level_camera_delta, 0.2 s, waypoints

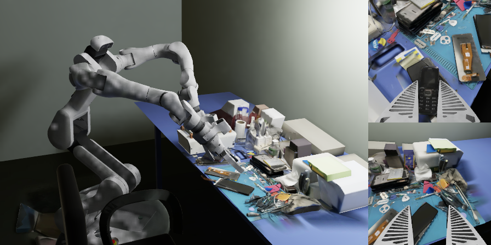R 224 707 1421, 69 72 8, 11 0 -99, 86. L 150 809 1732, 39 90 -19, -45 1 -89, 46. Camera 841, 0 34 94, 100 0 0

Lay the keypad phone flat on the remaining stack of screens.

R500500500500500500501 L501496495499500500493
